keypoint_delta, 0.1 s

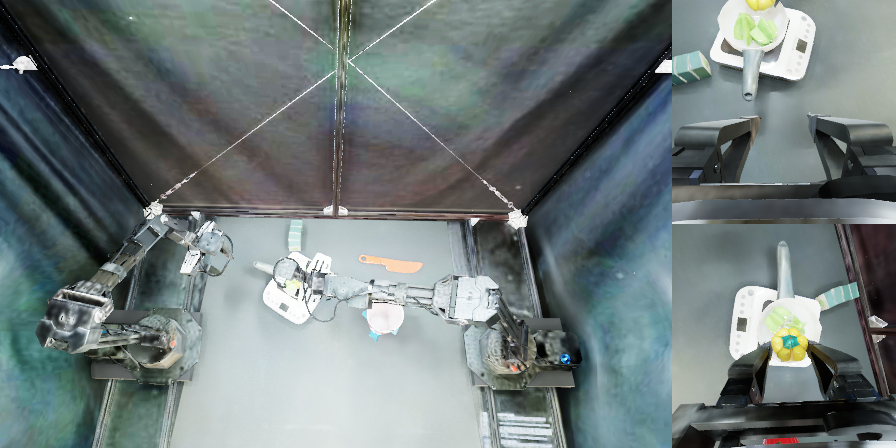R -68 1140 376, -36 87 34, 36 -21 91, 47. L -284 1097 405, 60 77 -20, -30 -1 -95, 44. Camera 1237, 2 90 44, 100 -2 0

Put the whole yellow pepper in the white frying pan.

R500507506513488542482506462 L500500500499500495502500504
